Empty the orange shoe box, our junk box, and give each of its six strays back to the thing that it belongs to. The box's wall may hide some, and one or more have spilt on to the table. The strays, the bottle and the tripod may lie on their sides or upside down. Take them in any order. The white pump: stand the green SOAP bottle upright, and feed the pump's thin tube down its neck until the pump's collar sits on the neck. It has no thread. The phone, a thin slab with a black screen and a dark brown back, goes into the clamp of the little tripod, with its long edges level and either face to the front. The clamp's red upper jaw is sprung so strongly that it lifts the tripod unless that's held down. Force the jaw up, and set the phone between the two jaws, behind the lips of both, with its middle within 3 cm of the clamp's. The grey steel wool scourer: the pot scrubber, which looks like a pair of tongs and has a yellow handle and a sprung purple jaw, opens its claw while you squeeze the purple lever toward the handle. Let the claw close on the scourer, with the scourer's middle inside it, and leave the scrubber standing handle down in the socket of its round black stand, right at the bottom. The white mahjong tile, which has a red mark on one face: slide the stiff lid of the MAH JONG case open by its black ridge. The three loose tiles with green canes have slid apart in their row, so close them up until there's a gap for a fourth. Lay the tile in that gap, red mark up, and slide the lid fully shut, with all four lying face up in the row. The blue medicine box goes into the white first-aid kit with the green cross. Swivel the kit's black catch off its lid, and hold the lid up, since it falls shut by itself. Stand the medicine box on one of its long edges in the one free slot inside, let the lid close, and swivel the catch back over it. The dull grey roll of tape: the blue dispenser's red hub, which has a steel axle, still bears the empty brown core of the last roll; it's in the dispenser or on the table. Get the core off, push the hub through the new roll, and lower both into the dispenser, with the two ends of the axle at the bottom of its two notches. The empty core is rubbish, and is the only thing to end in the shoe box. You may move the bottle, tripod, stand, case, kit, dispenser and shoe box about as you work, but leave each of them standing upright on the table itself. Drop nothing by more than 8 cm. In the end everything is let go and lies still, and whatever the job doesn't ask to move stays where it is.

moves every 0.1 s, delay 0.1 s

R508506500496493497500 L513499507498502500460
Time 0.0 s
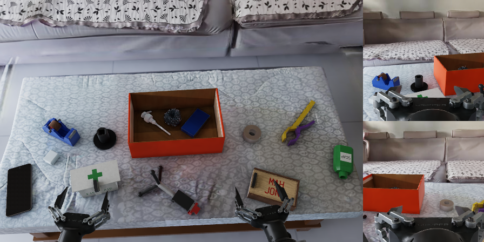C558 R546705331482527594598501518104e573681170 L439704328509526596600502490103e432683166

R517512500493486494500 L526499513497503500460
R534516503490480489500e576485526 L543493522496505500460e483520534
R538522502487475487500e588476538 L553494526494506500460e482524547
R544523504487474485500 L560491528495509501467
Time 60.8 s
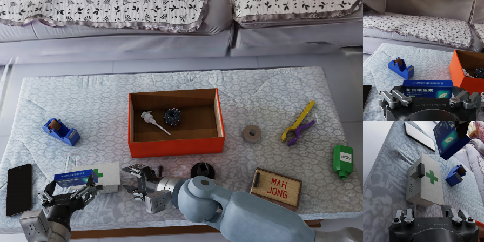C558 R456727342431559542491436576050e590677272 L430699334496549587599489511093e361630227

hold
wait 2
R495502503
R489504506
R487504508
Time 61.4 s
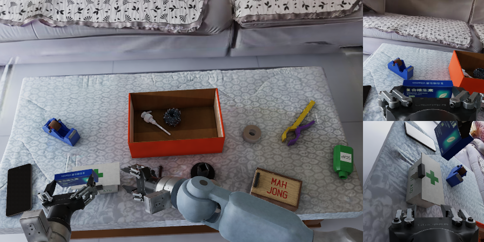C558 R454727343431559542492436576050e589678273 L431699334496549587599489511093e361630227

R487505508
R492504505
R498502503
R501498500501500500480
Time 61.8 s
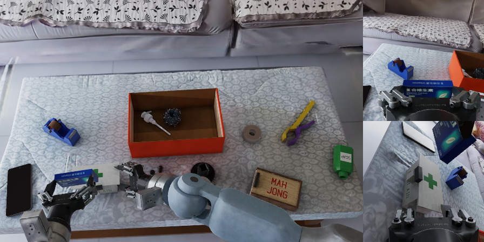C558 R450728345431559542492436576050e584679275 L431698334496549587599489511093e361630227

R500493498501500500480
R500488495500500500485
R501485494
R500482497500499500487e502501498
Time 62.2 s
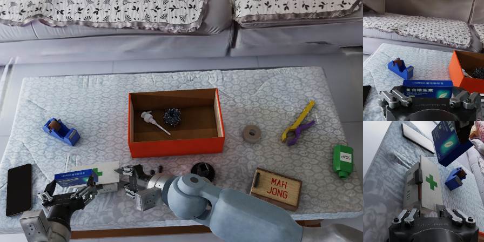C558 R450726344431559542491436576030e585678275 L431698334496549587599489511093e361630227

R499481501501500500488e500501499
R497482505501501501482
R495484506500500501488
R497486510494500500492
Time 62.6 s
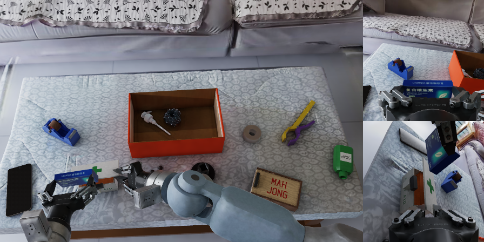C558 R450720344431559542491436576013e584678276 L431698334496549587599489511093e361630227

R498489511488500499500
R500491514485500499500
R501493513483501499500
R502496512487501498500e485493514
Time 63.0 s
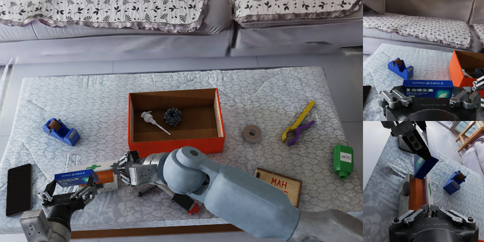C558 R448717346432567529489451587007e580675282 L431698334496549587599489511093e361630227

R502497510491501498500
R501499506495501499500
R502500505
R501500502499501500493
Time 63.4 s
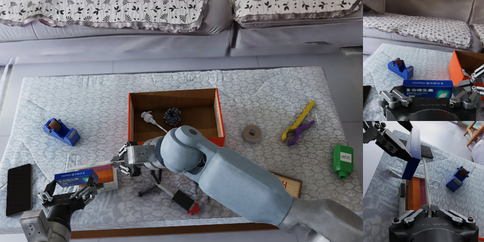C558 R448716348433571522489462592007e576673286 L431698334496549587599489511093e361630227

R501500501500501500493
R501501500500500500494
R501502498
R501502499
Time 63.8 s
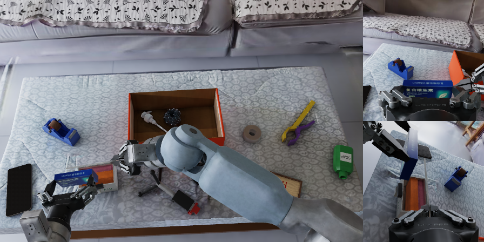C558 R448715349433571522490461592004e576673286 L431698334496549587599489511093e361631227

R501502499
R501502499
R501502499
R502502499
R502502499
R501502499
R501502499
R501502499
R501502499
R501502499
R501502499
R501502499
R501502499
R501502499
R501502499 L507514506499498500500
R501502499 L514528513497497500500
L522537516496497499500
L520536517496497499500
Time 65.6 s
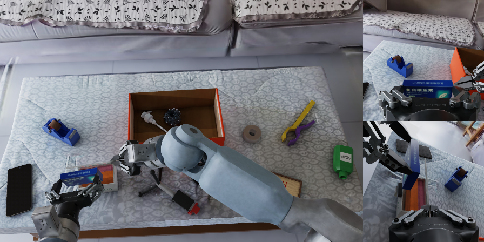C558 R448715349433571522489462592004e576672286 L433705337493551586598489514093e363637232

L513522510497499499500
L505509503
L503502501
L503501501
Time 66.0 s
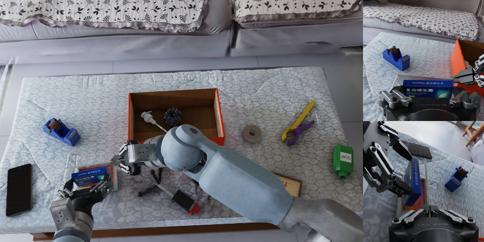C558 R448715349433571522489462592004e576672286 L437712340492553584598489517093e366645238

L503501501
L503501500
L503501500
L503501500
L503501500
L503501500
L503501500
L503501500
L502501500
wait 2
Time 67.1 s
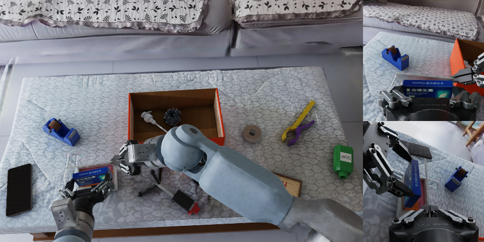C558 R448715349433571522489462592004e576672286 L437712340492554584598489516093e367646238

hold
L499504502504500499500
L497508503507501498500
L497515499503501499500
L496515498
L498508500
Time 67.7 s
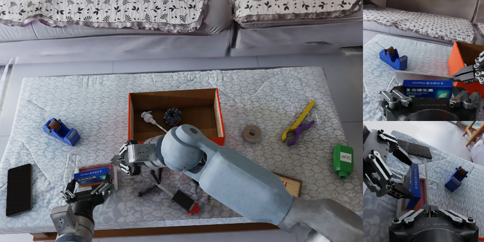C558 R448715349433571522489462592004e576672286 L437715341494548587598486515093e367647237

L500504499
L498501498
L495502496
L495502496
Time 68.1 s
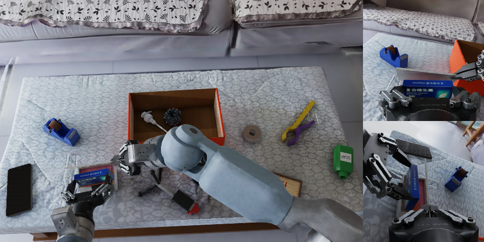C558 R448715349433571522489462592004e576672286 L437716341494548587598486515093e367647237

L494501497
L497502498
L497505499500500502500
L499511500499500505500
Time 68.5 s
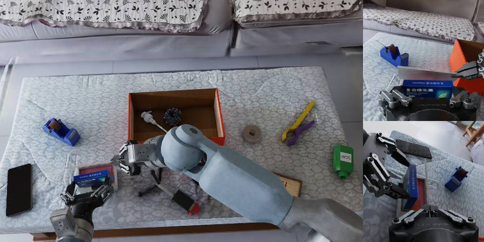C558 R448715349433571522489462592004e576672286 L436717340494548587598486515093e367647237

L502515500499500506500
L502510500499500504500
L501509500499500503500
L501509501500500503500
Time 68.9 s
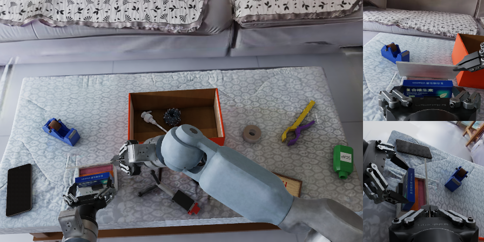C558 R448715349433571522489461592004e576672286 L436721341491549587599493515093e369651239

L501510500500500503500
Re502496503 L501509499499500503500
Re502496503 L501506499
L501506500
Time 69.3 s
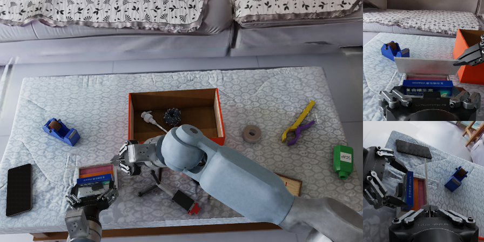C558 R448715349433571522490462592004e576672286 L437724341489549587599496515093e370653241

L499507500
L500507499
L500504499
L501502499
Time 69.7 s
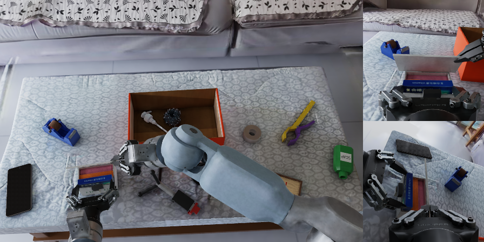C558 R448715349433571522490461592004e577671286 L437726341489549587599497515093e371654241

hold
hold
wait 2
L500500500500500500511
L500500500500500500511
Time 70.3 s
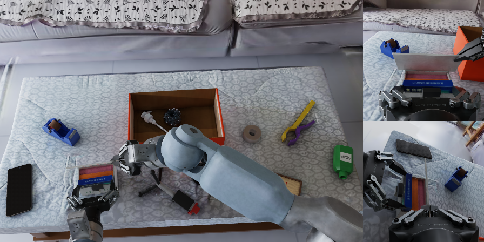C558 R448715349433571522490461592004e577671286 L437727341489549587599497515094e371654241

L500500500500500500508
hold
hold
hold
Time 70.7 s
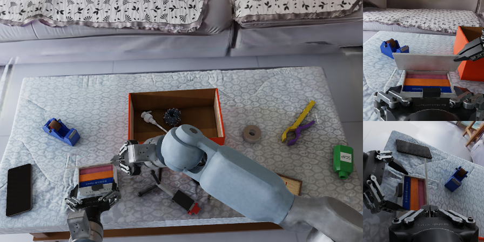C558 R448715349433571522490461592004e577671286 L437727341489549587599497515103e371654241

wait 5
L500487493
L501475486
R500502498504500500514 L501469484499510502500
R501503496508500501505 L501469486498521503500
R501504494514500501500 L495480491496527504500
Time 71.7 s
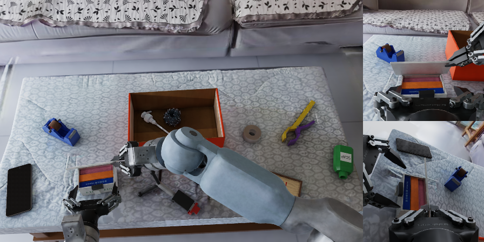C558 R449717348433570524489459590008e578672285 L440718336498550587600498504103e367646236

R497496495518500503500 L495490496496530505500
R495496490517499503509 L491494501496530506460
R497498489515499503510 L488495503496529506460
R498503490509499502519 L487493506497529506460
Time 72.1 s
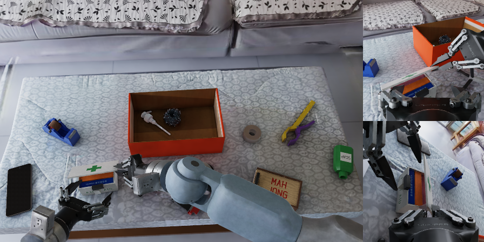C558 R450720346432562539491440579013e583677278 L443715333534557575591500458084e360626225

R500508492503500501514 L486495506498529506460
R499508500501500502529 L486495507497529506466
R498510505501500502522e495509491 L486495508497529506478
R501511509501501501515e495509492 L492493510497530504491
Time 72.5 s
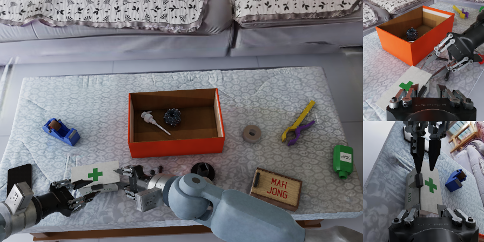C558 R451726342431560541490436577040e585679273 L441714331560564548562502421033e360623224

R501507508 L493494509497530504500
R507497504 L493494510498523503500e509524529
R513494499 L494495510499516503500e509521524
R514493497 L497498506500507501500
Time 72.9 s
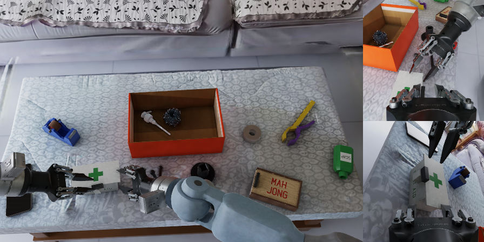C558 R453729342431559541491436576050e586681271 L440713332570569518526499403028e362631235

R509492498 L499498505
R503492501 L499498502
R499490504 L499498502
R497489505 L499498502
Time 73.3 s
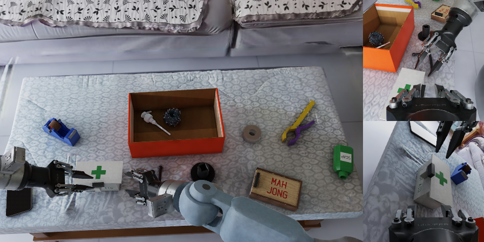C558 R457730340432560541491437577050e590680268 L439713333570570516522500402028e363633238

R497490505 L500498501
R498490506 L500498501
R498490506 L500498501
R498492504 L500498501
R498493504 L500498501
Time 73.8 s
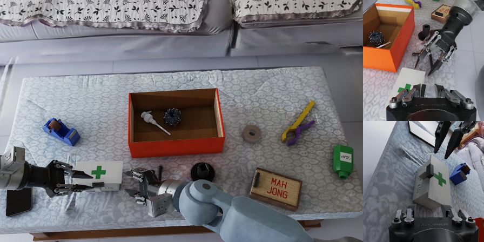C558 R457729341432560541491437577050e590680268 L439713333570569516522500403028e363633238

R498493504 L500498501
R498493504 L500498501
R498493504
R498493504
R498495503
R498496502
R499497501
